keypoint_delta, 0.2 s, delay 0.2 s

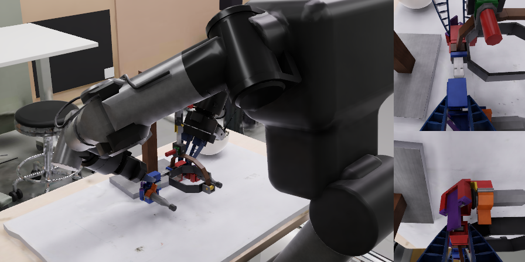R -36 675 1346, -37 85 -37, 72 1 -69, 22. L -127 676 1256, 56 61 56, 70 2 -72, 22. Camera 768, 0 40 92, 100 0 0

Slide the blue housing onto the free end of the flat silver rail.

R500500500516500485485500515 L505503500483499517514500485
